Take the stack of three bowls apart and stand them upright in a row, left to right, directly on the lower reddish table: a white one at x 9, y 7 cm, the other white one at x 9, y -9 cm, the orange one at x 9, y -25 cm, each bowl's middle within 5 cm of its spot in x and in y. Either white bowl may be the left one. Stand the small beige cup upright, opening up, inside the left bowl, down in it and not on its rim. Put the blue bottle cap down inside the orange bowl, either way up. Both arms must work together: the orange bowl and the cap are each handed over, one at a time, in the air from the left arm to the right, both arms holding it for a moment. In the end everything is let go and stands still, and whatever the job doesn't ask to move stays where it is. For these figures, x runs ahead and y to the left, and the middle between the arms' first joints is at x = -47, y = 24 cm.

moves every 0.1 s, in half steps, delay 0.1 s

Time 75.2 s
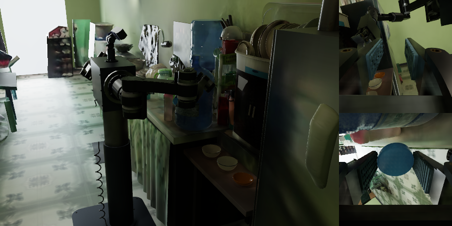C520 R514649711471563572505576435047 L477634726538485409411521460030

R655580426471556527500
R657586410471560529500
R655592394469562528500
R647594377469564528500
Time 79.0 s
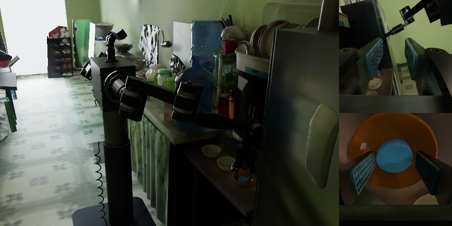C520 R596718605504598521402500520056 L477634726538485409411521460030

R502482501
R500482500
R500476500
R502480501
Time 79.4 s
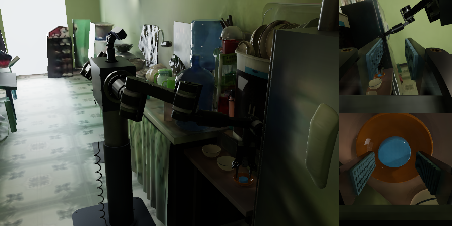C520 R596714605505598521402500520056 L477634726538485409411521460030

R500480500500500500516
R500476500500500500516
R500482500500500500513
R500482500500500500517
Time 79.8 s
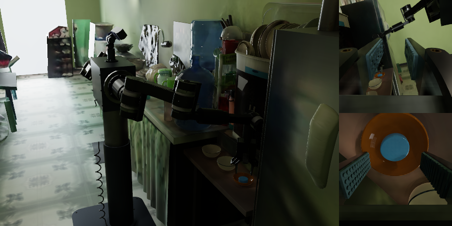C520 R596709605505598521402500520069 L477634726538485409411521460030

R500474500500500500514
R501482498500500500511
R500494500
hold
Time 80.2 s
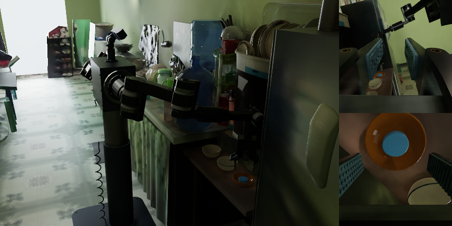C520 R597705605505598521402501520082 L477634726538485409411521460030

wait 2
L499502502503500497500
L498510506514500488500
L496520514525500478500
L495530522535500467500
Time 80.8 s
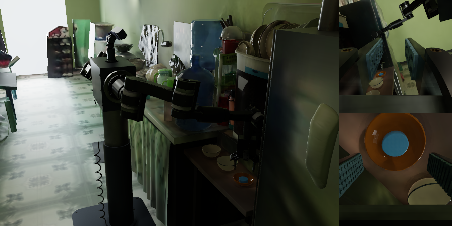C520 R596705605505598521402500520082 L477635727537488408412529462030

L495540533546500458500
L496548546553500451500
L497554559559502447500
L499556574564506445500
